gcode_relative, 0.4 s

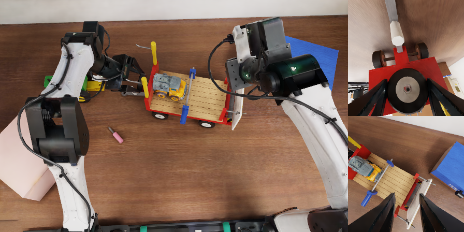R 385 -141 272, 55 17 -82, 27 -96 -1, 35. L 443 118 111, -1 -66 -75, 95 -24 20, 55. Camera 23 28 898, 36 -2 -93, -4 -100 0

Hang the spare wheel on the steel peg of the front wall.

T1 G91 G1 X0.0 Y0.0 Z0.0 A0.0 B0.0 C0.0 S35.7
T2 G91 G1 X0.0 Y-1.1 Z-0.2 A0.0 B0.0 C0.0 S49.3
